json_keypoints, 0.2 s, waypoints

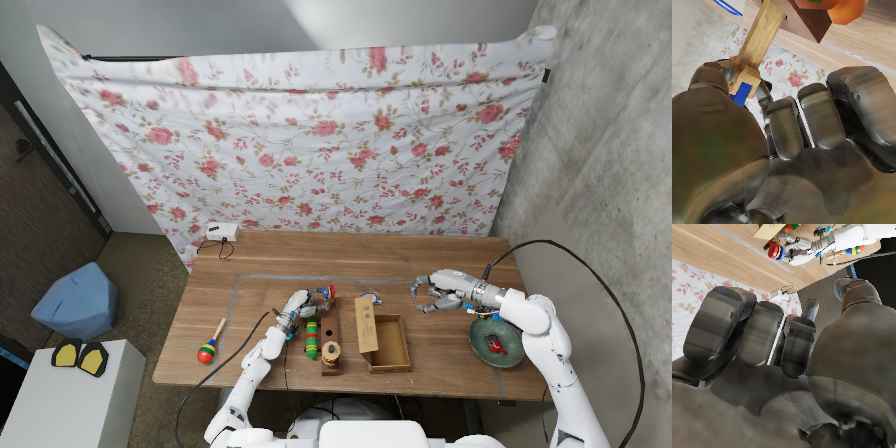R 386 -161 470, -9 58 -81, -97 -23 -6, 24, tips -56 -145 233, -53 -176 233, -29 -144 135, -8 -146 131, 11 -151 124. L 599 92 108, 20 -88 -43, 98 20 4, 19, tips -66 151 222, -66 180 222, -32 151 125, -12 153 123, 9 160 116. Camera -103 62 1332, 67 0 -75, 0 -100 0
{"right": {"points": [396.8, -230.3, 568.0, 407.5, -156.1, 471.7, 365.2, -166.4, 469.0], "thumb": [-56.5, -145.3, 233.3], "index": [-52.9, -175.5, 233.0], "middle": [-29.0, -143.6, 134.6], "ring": [-7.7, -146.1, 130.6], "little": [11.2, -151.4, 124.0]}, "left": {"points": [574.9, 197.4, 159.8, 618.0, 96.0, 108.5, 579.4, 88.0, 107.0], "thumb": [-65.7, 151.4, 221.5], "index": [-66.0, 180.3, 222.5], "middle": [-31.8, 150.9, 125.5], "ring": [-11.9, 153.3, 122.9], "little": [8.8, 160.2, 115.9]}}

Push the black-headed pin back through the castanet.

{"right": {"points": [396.8, -230.4, 567.7, 408.2, -156.1, 471.5, 364.5, -166.7, 468.7], "thumb": [-56.5, -145.4, 233.3], "index": [-52.6, -174.7, 232.7], "middle": [-29.0, -143.7, 134.5], "ring": [-7.6, -146.0, 130.7]}, "left": {"points": [572.1, 201.0, 150.7, 605.4, 98.1, 97.8, 585.9, 94.0, 97.3], "thumb": [-65.5, 151.0, 221.8], "index": [-65.8, 179.8, 222.3], "middle": [-31.8, 150.9, 125.4]}}
